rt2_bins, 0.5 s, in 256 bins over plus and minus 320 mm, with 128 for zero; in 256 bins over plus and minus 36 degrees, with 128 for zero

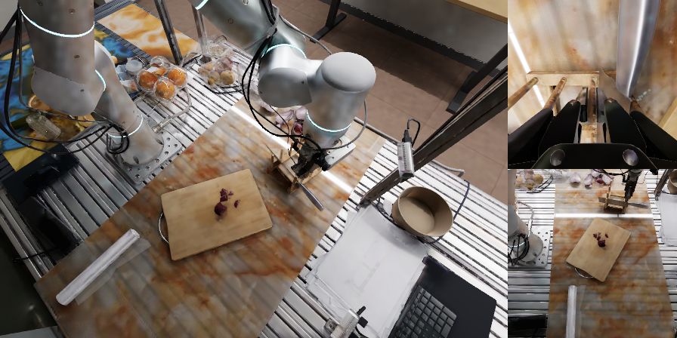R 552 287 78, 0 0 -100, -21 -98 0, 10. Camera 658 -83 790, -31 34 -89, 75 67 0

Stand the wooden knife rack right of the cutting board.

0 128 128 134 128 128 128 255
